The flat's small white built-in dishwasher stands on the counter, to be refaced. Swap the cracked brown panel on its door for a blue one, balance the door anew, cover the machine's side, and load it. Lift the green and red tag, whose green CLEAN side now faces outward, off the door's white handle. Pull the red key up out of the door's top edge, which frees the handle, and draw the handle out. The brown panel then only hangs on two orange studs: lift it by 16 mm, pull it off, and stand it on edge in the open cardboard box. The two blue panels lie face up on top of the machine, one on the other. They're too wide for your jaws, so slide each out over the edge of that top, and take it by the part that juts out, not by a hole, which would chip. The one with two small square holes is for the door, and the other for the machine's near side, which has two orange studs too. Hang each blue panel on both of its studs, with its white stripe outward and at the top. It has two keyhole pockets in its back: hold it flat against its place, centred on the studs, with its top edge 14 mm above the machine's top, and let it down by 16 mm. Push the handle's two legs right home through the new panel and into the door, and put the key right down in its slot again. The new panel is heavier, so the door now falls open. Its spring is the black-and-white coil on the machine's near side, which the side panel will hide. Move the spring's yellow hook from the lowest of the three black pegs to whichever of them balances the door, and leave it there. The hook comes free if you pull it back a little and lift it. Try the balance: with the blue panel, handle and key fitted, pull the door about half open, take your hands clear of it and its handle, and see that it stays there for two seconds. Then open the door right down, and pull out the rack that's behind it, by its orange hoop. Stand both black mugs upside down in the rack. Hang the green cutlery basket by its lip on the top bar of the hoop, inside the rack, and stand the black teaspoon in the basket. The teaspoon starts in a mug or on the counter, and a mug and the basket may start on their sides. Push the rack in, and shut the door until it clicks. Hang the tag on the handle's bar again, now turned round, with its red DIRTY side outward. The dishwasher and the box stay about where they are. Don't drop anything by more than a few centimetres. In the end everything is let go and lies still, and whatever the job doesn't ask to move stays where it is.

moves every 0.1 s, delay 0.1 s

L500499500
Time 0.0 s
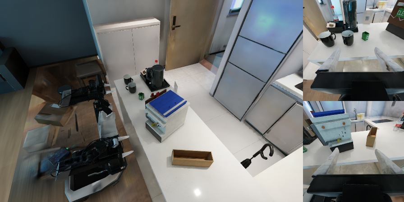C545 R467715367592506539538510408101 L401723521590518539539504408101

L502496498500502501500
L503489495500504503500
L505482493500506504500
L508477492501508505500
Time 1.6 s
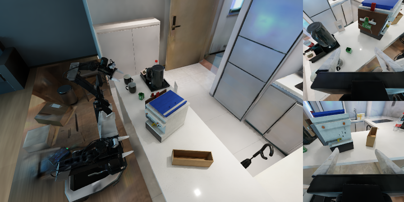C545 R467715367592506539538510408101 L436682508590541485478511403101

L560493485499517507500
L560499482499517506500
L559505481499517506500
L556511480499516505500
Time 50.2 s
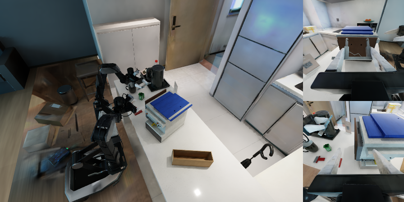C545 R478694440572525564566501425079 L485692492572495431431501428076

R514504512499500500460
R513505511499500500464
R513504509499501500479
R513505510499501500493
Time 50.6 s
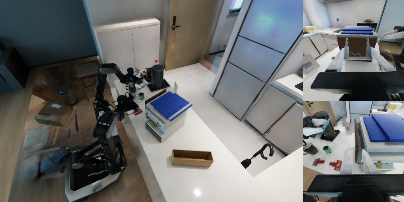C545 R482695444572526564566501425024 L485692492572495431431501428076

R514505510
R514506511
R514506510
R512505508
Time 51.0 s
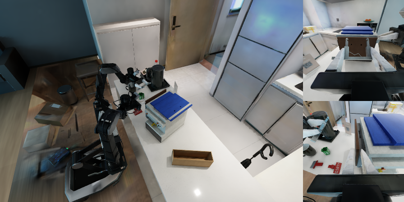C545 R487696448572526564566501425021 L485692492572495431431501428076

R508503504
R506502504
R507502504
R508503505
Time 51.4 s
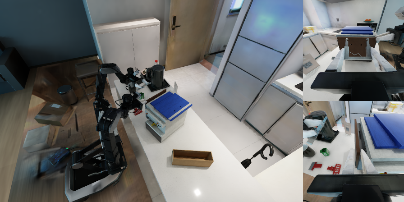C545 R489697451573526564566501425021 L485692492572495431431501428076

R508504505
R507503505
R506502503
R504501501500500499480
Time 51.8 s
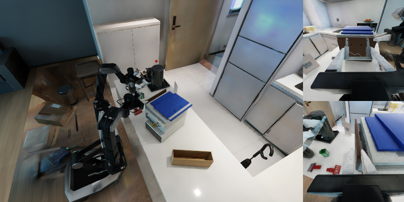C545 R491698452573526564566501425021 L485692492572495431431501428076

R503501500500500499480
R501501501500499500491
R501501501499499500491
R500501501499499500491
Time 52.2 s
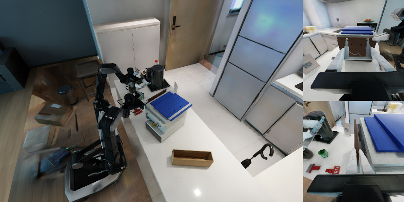C545 R492698452573526563565500424010 L485692492572495431431501428076

hold
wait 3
R500496500
R500491500
R500487500
